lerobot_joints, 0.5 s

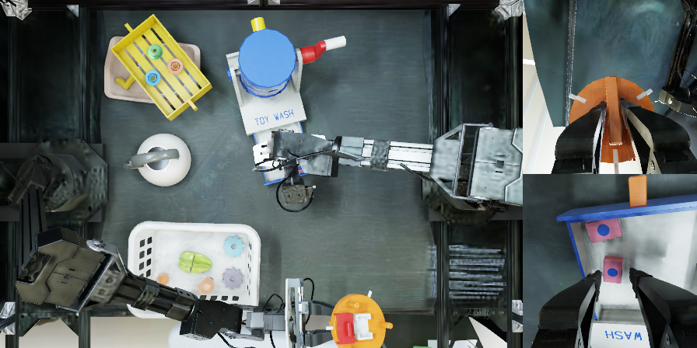R joints -10 26 5 -3 68 -104, 75 -66 27, 2 -17 -99, -12 98 -17, 27. L joints -33 38 -5 136 61 21, -240 -139 255, 10 -95 28, 97 3 -26, 12. Camera 8 16 870, 1 -1 -100, 0 -100 1
{"right_j1.pos": -9.5, "right_j2.pos": 25.6, "right_j3.pos": 4.5, "right_j4.pos": -2.7, "right_j5.pos": 68.0, "right_j6.pos": -103.8, "right_grip.pos": 45, "left_j1.pos": -32.6, "left_j2.pos": 38.3, "left_j3.pos": -4.9, "left_j4.pos": 135.9, "left_j5.pos": 61.4, "left_j6.pos": 21.3, "left_grip.pos": 20}

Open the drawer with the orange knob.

{"right_j1.pos": -10.6, "right_j2.pos": 20.8, "right_j3.pos": 13.0, "right_j4.pos": -0.3, "right_j5.pos": 55.0, "right_j6.pos": -103.8, "right_grip.pos": 44, "left_j1.pos": -32.6, "left_j2.pos": 38.3, "left_j3.pos": -4.9, "left_j4.pos": 135.9, "left_j5.pos": 61.4, "left_j6.pos": 21.3, "left_grip.pos": 0}
